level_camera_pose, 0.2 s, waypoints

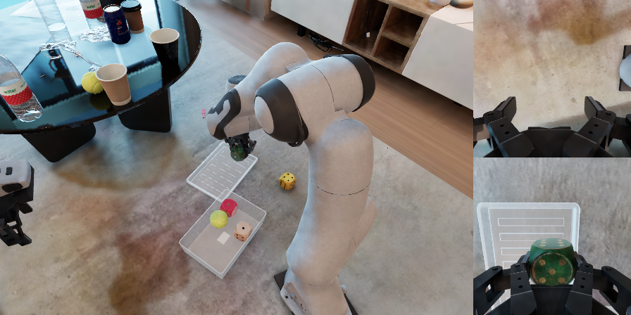R 8 871 772, 1 100 -1, 83 -1 -55, 46. L -511 667 351, 1 100 -1, 38 -1 -92, 85. Camera 973, 0 76 65, 100 0 0
R502718443501600499583499445046 L372667338501600499538499408085

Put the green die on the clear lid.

R502725444501600499583499445006
